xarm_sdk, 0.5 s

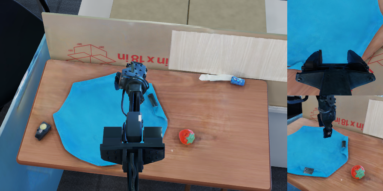R 345 67 74, 20 20 -96, 60 75 28, 50. Camera -196 -40 965, 52 6 -85, 12 -99 0
arm.set_servo_cartesian([344.7, 67.1, 74.1, 163.6, 1.3, 140.8])
arm.set_gripper_position(850)

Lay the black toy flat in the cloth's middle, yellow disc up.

arm.set_servo_cartesian([317.4, 122.9, 67.8, 167.5, 1.4, 144.5])
